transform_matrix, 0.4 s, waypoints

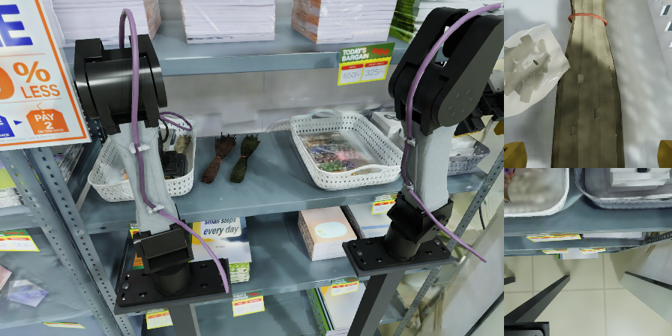R 106 -405 227, 47 -1 -88, -3 -100 -1, 93. L 348 262 31, 61 -14 -78, -20 -98 2, 65. Camera -348 139 521, 80 -13 -59, -16 -99 0
right matrix: 0.881 -0.027 0.472 0.106 -0.026 -1.000 -0.008 -0.405 0.472 -0.005 -0.881 0.227; gripper: 0.093
left matrix: 0.768 -0.198 0.609 0.348 -0.141 -0.980 -0.142 0.262 0.625 0.023 -0.781 0.031; gripper: 0.065

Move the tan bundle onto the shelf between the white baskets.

right matrix: 0.881 -0.027 0.473 0.106 -0.027 -1.000 -0.007 -0.404 0.473 -0.007 -0.881 0.227
left matrix: 0.762 -0.173 0.624 0.346 -0.130 -0.985 -0.115 0.263 0.635 0.007 -0.773 0.024; gripper: 0.058
